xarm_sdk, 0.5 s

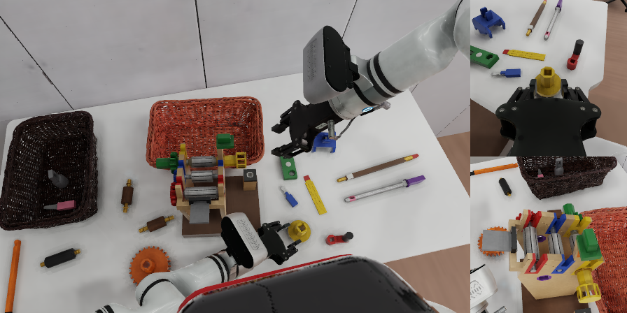R 373 -101 297, 15 51 -85, 96 -27 1, 41. L 248 -115 64, 26 -81 -52, -95 -31 0, 37. Camera 112 38 792, 44 -10 -89, -21 -98 0
right.set_servo_cartesian([372.8, -101.2, 296.6, 179.3, -32.2, 74.8])
right.set_gripper_position(588)
left.set_servo_cartesian([248.3, -114.9, 64.2, 179.7, -58.5, -71.9])
left.set_gripper_position(527)

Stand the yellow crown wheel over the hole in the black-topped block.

right.set_servo_cartesian([372.8, -101.1, 296.6, 179.3, -32.2, 74.8])
right.set_gripper_position(582)
left.set_servo_cartesian([256.2, -138.7, 50.1, 179.7, -59.1, -72.9])
left.set_gripper_position(532)
